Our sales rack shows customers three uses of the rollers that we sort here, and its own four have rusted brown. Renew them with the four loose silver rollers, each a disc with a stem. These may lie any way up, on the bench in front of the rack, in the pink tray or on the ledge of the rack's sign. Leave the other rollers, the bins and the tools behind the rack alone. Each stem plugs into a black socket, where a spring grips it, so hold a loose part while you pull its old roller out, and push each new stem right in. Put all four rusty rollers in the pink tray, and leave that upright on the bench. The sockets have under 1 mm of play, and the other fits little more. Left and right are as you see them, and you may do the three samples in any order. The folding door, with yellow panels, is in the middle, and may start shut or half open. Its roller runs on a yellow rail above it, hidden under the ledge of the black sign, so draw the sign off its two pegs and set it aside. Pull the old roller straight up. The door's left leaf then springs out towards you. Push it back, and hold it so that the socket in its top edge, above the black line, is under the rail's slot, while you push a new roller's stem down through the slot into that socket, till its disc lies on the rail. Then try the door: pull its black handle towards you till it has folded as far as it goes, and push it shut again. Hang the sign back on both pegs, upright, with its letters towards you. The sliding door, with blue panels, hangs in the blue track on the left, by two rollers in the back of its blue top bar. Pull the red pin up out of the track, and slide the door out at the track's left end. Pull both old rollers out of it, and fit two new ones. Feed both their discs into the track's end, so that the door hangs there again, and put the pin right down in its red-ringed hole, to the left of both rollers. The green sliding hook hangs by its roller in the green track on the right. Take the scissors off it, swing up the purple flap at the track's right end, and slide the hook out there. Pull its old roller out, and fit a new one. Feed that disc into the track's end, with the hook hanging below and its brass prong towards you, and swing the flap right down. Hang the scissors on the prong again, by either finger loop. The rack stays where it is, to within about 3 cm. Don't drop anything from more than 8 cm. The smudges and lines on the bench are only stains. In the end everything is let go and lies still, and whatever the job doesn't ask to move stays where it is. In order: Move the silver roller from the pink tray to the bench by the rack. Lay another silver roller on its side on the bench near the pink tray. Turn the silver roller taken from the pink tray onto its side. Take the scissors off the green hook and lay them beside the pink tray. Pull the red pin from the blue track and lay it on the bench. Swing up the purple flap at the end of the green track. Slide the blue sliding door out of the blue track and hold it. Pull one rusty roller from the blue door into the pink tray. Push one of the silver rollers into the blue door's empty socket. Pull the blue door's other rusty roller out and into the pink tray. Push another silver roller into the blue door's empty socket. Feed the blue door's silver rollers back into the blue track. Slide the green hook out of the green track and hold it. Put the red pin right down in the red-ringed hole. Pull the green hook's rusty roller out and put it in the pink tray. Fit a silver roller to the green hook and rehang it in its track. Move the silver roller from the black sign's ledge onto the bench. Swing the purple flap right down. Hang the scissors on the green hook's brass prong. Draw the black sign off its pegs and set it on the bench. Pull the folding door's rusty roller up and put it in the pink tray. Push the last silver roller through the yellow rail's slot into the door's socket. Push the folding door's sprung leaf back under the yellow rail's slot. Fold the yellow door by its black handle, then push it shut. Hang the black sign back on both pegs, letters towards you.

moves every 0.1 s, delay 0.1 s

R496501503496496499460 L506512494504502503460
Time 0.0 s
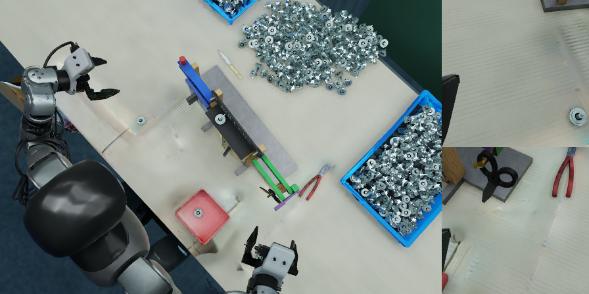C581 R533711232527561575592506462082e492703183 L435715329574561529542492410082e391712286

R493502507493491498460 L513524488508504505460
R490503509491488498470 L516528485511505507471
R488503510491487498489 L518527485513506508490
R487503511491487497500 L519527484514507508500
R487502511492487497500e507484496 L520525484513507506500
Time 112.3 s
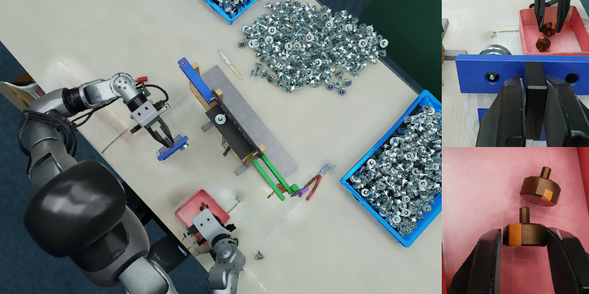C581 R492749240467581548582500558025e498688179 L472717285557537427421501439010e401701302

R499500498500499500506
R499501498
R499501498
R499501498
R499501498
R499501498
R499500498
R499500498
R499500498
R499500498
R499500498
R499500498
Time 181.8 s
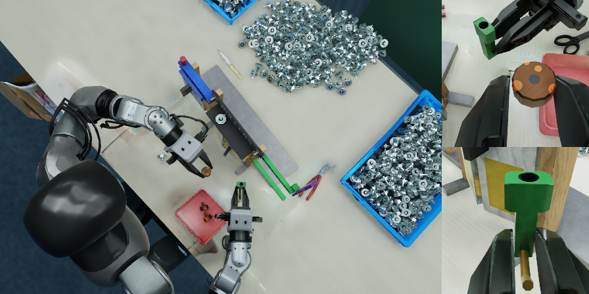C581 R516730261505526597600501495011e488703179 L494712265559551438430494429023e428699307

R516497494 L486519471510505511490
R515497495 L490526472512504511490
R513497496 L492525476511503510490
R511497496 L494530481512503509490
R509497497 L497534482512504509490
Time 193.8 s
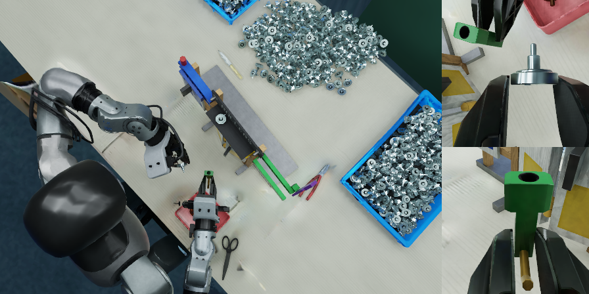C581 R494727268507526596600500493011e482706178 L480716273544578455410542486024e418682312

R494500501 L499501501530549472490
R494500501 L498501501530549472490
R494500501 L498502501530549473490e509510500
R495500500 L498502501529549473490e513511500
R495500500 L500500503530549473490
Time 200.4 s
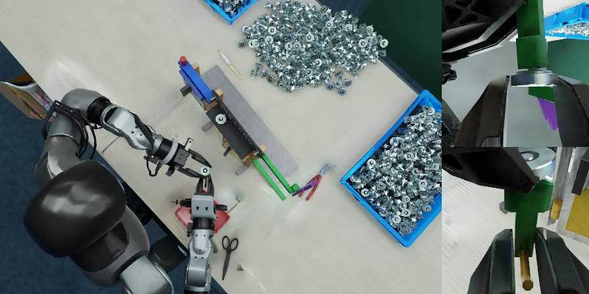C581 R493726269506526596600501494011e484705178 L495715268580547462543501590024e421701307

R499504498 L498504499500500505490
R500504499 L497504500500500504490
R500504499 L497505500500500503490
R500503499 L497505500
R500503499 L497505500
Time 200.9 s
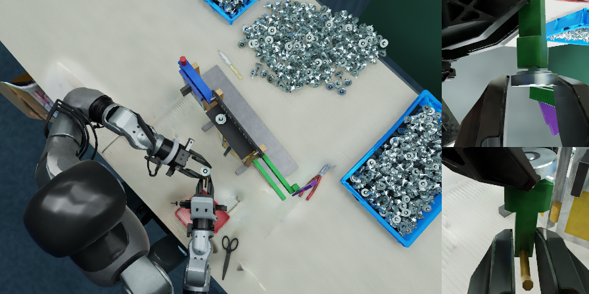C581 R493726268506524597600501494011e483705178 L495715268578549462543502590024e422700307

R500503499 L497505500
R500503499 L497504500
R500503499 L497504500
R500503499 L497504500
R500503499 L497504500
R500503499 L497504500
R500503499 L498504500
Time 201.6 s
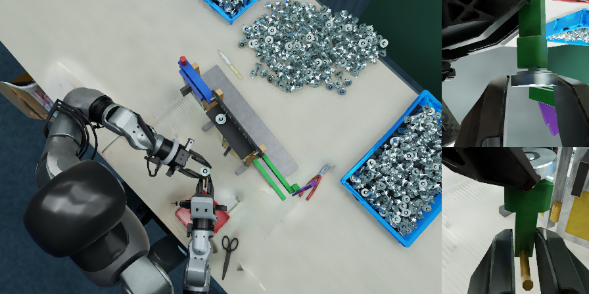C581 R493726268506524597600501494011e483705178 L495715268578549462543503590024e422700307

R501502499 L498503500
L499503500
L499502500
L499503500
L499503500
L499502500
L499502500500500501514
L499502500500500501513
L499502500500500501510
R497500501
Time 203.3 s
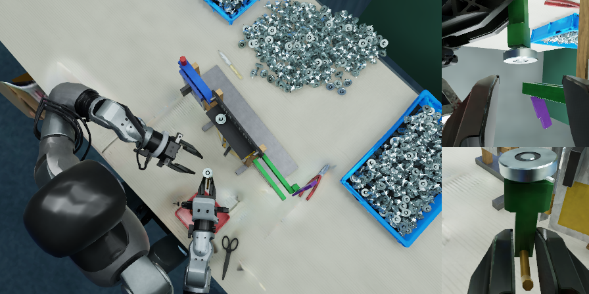C581 R497728265513527595599500487011e482704177 L487712274579549463540504592036e412695308

R529488486504514499490 L495474524504498486500
R532490483503515499490 L497474528503497486500
R531491483503515499490 L497477529503496488500
R532490482503515499490 L500482519490491497500e488487497
R534490480503516499490 L502488509475487505500e497492500
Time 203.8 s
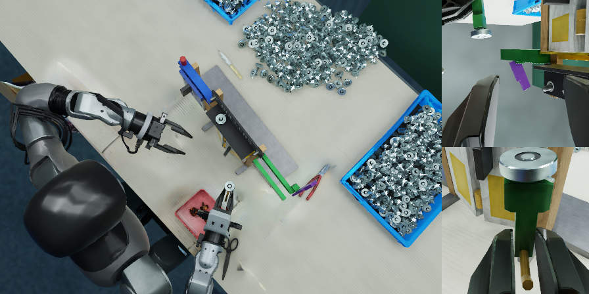C581 R509725258532524592594499467011e479701173 L484705284586539468536498593036e400690306

R533491480503515499490 L501495502467486510500
R535491481503515499490 L500500500463486513500
R537491480503516499490 L500501499461485514500
R535492482503516499490 L500500499464486513500
R536492484503516499490 L500500499462485513500
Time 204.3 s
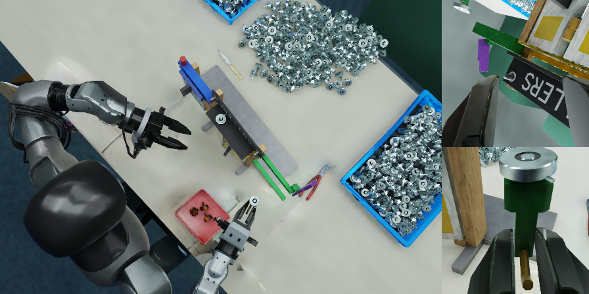C581 R523722250553521582584499446011e477700172 L485703285587537469512546588036e400689306

R539492486502517499490 L500500500460484514500
R535493488502515500490 L500499500464486513500
R536494492502516500490e508514513 L500499500460484514500
R539494496502517500490e512518518 L500500501454481516500
R529496498501513500490 L500500501465486512500
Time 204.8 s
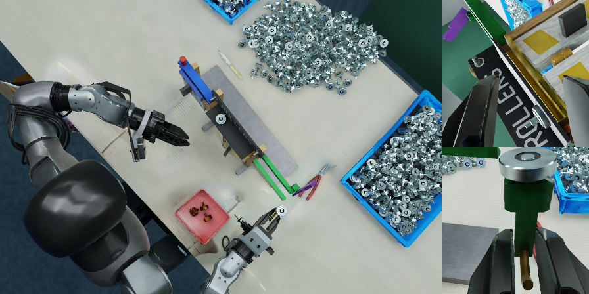C581 R541718246573517566567501426010e480704176 L485703286587538468476589540036e399690305

R517500500499508500490 L500498499463486513500
R509500503499505500490 L500499499457483515500
R505499507 L500500498447479519500
R501501507 L500499499445478519500e500512497
R500501506 L500499499445478519500e502514498
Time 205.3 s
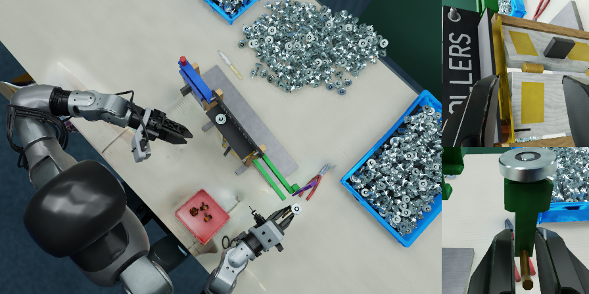C581 R545718247578517560561500421011e483707180 L485703286587536467454583468036e398691305

R500500506 L499500499446478520500
R500499504 L499500499447479521500
R500499503 L499501499446479521500
R500499502 L498502499445479521500
R500498503 L497503499445479521500
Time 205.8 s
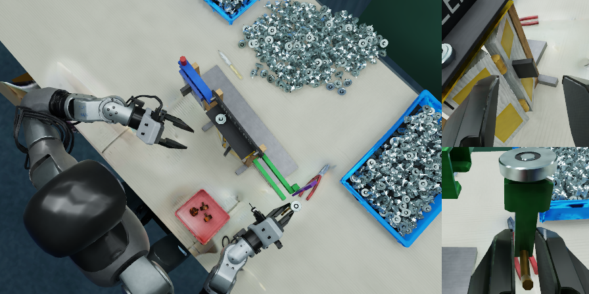C581 R545718248578518560561501421011e484708181 L485703286588535467458523412036e401695305

R501497502 L506496509467480512500
R501497502 L515490518488481504500e519503506
R501497502 L513492515500487501500e516503505
R501497502 L512498513502486503500
R501497502 L514497513505484503500
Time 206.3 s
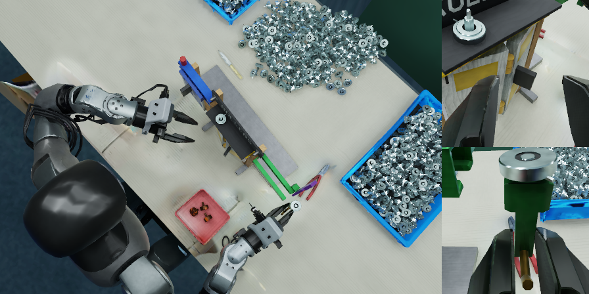C581 R545718248578518560561501421011e484708181 L489700291592536482485488402036e408697307

R500497502 L512498509504488502500
R501498502 L510501508503489503500
R500498501 L510499509503488502500
R500498501 L511497507504488502500
L507499506502491502500
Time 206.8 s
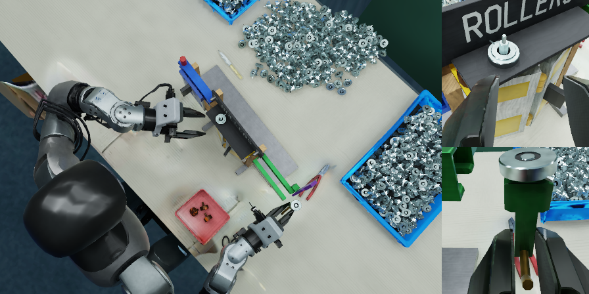C581 R545718248578518560561501421011e484708181 L495698294592538502504495400036e415696309

L506500505502493501500
L506499506502493501500
L507497505502493500500
L506497505502493500500
L506497505502493500500
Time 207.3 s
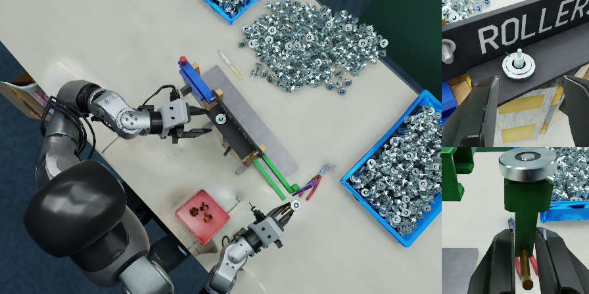C581 R545718248578518560561501421011e484708181 L497698296591540512514499401036e420695309

L506496505502493500500
L504497504501495500500
L502499502
L501499501
L501497500
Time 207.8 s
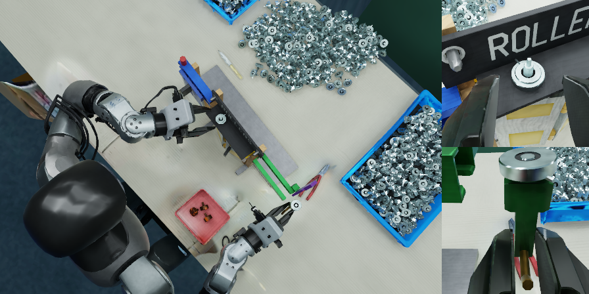C581 R545718248578518560561501421011e484708181 L498697297589541519520501402036e423695309

L501497501
L502497501
L502497501
L502497501
L501497500
L501497500
L501497500
L502498501
L502497501
L501497501
L501498500
L501498501
L501498501
L501498501
L501498501
L501498501
L501498501
L501498501
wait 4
R499500502
R497499504501501499490
R496500504
R495502505
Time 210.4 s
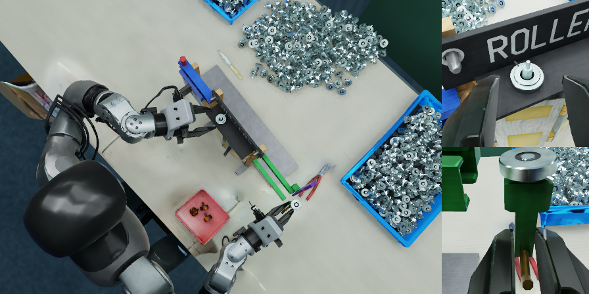C581 R545717249579516559560501420011e484709182 L499697297590540518520501402036e424695309

R495501506
R494502507
R494503507
R494503507
R493503507
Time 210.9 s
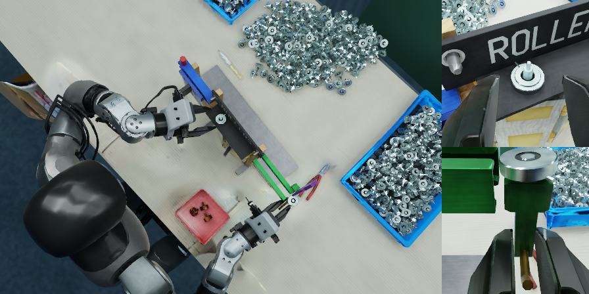C581 R543717252579515559560501420011e484710183 L499697297590540519520501402036e424695309

R493503506
R494503507
R494503507
R493503507
R493503508
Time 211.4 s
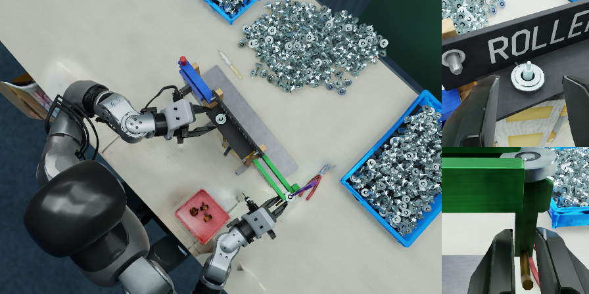C581 R541717254579516559560501420011e485711185 L499697297590540519520501402036e424695309

R493502507
R493503507
R493503508
R495503505
R496503503
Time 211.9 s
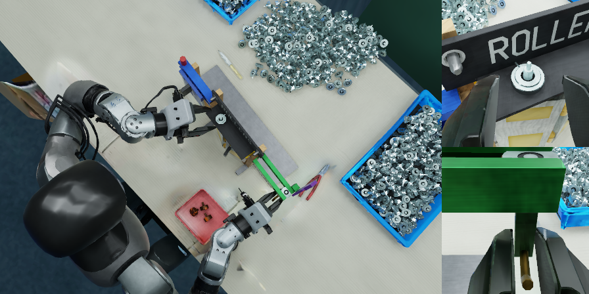C581 R539717257579516559560501420011e485712186 L499697297590540519520501402036e424695309

R497502502
R498502502
R498502502
R498502501
R498503501
R498503501
R498503501
R498503501
R498503501
R498502501
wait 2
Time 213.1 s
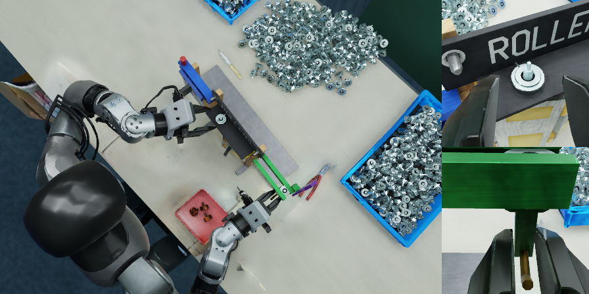C581 R539717257579516560560501420011e485712187 L499697297590540519520501402036e424695309

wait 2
R496501506 L504505501
R493501510 L507509502
R491500512 L508512503
R492501510 L507511503500499502500
R493501508 L506509503
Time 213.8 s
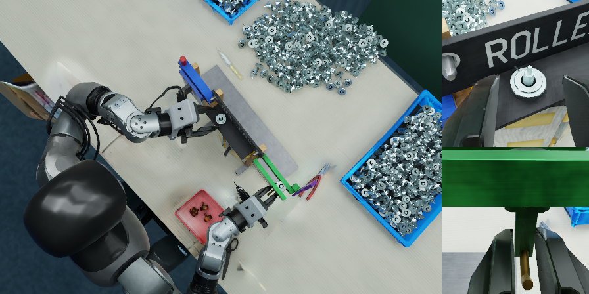C581 R536717261579516560560501420011e485714189 L501699298590540519521500402036e425696309

R495501505 L504507502
R496500505 L503506501
R496500505 L503506500
R496500506 L503507500
R495501506 L503507500
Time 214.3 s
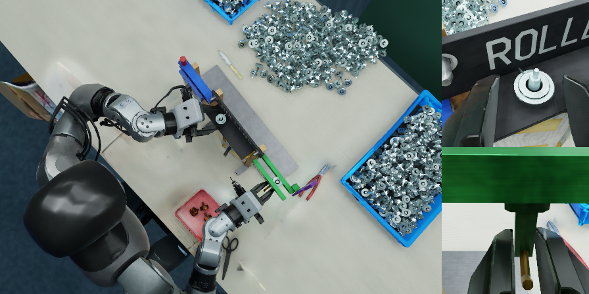C581 R535718262579516559560501420011e485715191 L503701299589540519521501402036e426698308

R496501505 L503506500e504508496
R498500503 L501505500e503507497
L500503501
R500500501500500500514 L499501502500500501464
R500500501500500500514 L499501501500500501464
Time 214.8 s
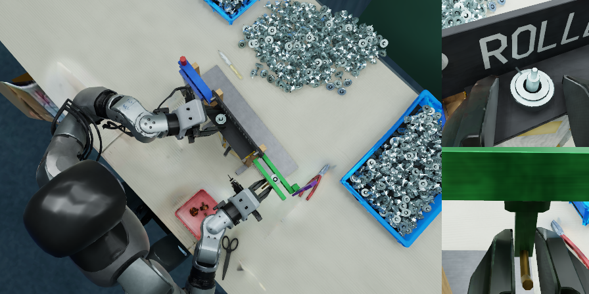C581 R534718264579516559560501420012e485715192 L504703299589541519521500402024e427700307

R499500501500500500511 L499501500500500501477
L499501500500500500477
L499501499500500500477
hold
hold
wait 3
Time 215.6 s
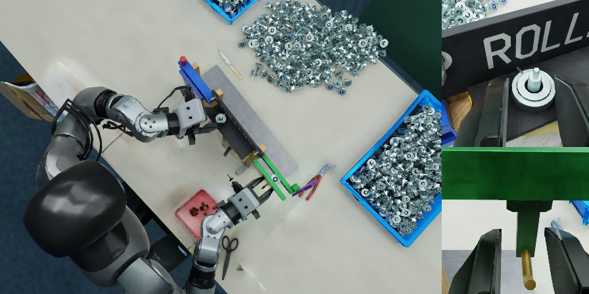C581 R533718264579516559560501420023e485715192 L504703299589541520521500402024e427699307

hold
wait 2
R489497491 L497493499
R477495482 L495486499
R470492477 L494480498
R487480481502498500500 L491486494500505500490
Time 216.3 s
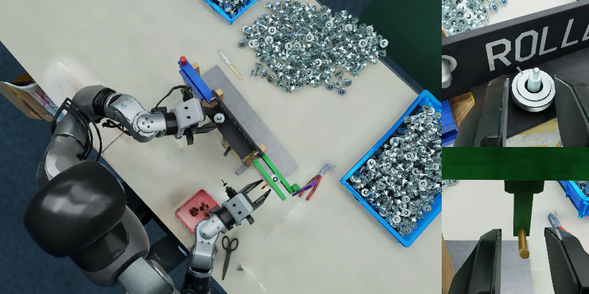C581 R529718260579517559560500420023e483714188 L503700299589541520521500402024e427698308

R504469484505496500500 L487494490500510499490
R516465484506496502500 L485498488501512499490
R513477488504497502500 L490498491501509499490
R516476494502499502500 L490502493502509500490
R520473497 L488509495501510503490
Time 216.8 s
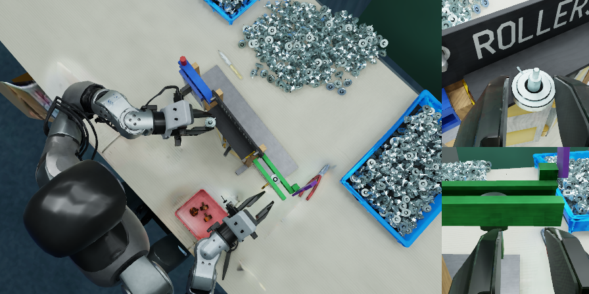C581 R530706253576514563563504423023e484707181 L498698295591541508509500400024e421696309

R524469498 L485512497503510504490
R519480496500502503500e522480500 L490507499502507503490
R521484498495501506500e526472501 L488516500502506507490
R525483501491499509500 L485527501502506511490
R522486501492499508500 L486526502502504511490
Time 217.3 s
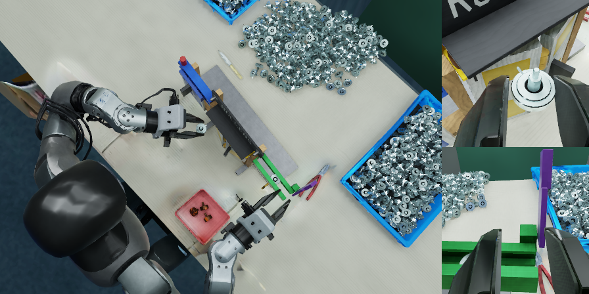C581 R539693255574519565566501425023e496697182 L491707293586550496494501400024e415696309

R518493498493499510500 L493512502521514505490
R516495498493498509500 L498503502540525500490
R514493499493498508500 L499502505553531498490
R512496498495498507500 L499501507556532498490
R509498498496499506500 L501499503556534497490
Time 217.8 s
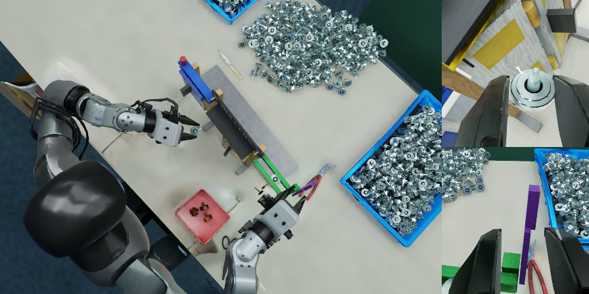C581 R544690256569533565569499428023e503686184 L489710293583555494465543417024e412692309

R508499498497499505500 L502500500556536498490
R506497498499500503500e504499504 L501503498556537498490
R505497498e503502504 L500504498556537499490
R504497498 L499505499556536499490
R506495496500502501500 L499504500556536499490
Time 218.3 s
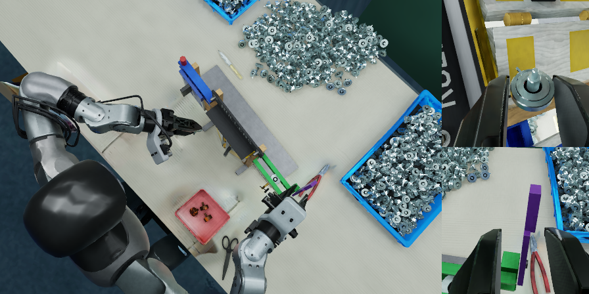C581 R545691256565539566571500430023e505684185 L490708293584555496445584503024e407682310

R505495497 L499505502556535499490e498497499
R505496497 L499505503556535500490e500499500
R504496498e501505503 L500502504557535499490
R504496498e502506503 L500500505558535498490
R504496497 L500501505557535498490
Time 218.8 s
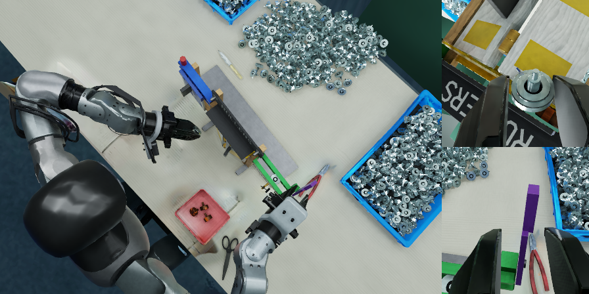C581 R545691256564540565572500430023e505684186 L489709292583555496475544586024e407679310

R505495496 L499503505556534498490
R505494497 L499503505556534499490
R505495497 L500503505556534498490
R505495497 L494516503536523505490
R505495497 L488529502516510512490
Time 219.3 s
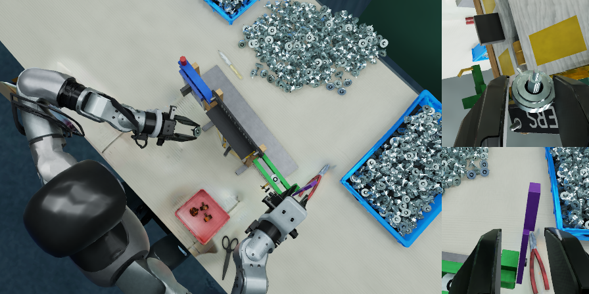C581 R545691256564541565572499430023e505685187 L489711292583556496530462587024e409677310

R505495497e501505503 L488528500503502513490
R505495497e501506504 L486529497499500514490
R506494497 L484533495498499515490
R506494496 L486529495498498513490
R505495497 L485530493496497514490
